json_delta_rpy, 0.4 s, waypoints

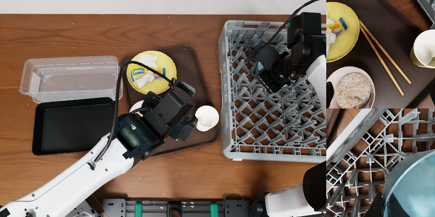R 374 -258 178, 25 7 -97, 66 -74 12, 5. L 273 10 189, 55 -27 -79, -52 -85 -7, 93. Camera 62 37 789, 34 0 -94, 1 -100 0

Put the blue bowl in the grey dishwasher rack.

{"right": {"position": {"x": -3.5, "y": -93.3, "z": 2.4}, "rotation": {"roll": -1.2, "pitch": -2.3, "yaw": 1.8}, "grip": 0.00}, "left": {"position": {"x": 8.5, "y": -82.3, "z": -22.6}, "rotation": {"roll": 4.6, "pitch": 11.8, "yaw": -10.9}}}
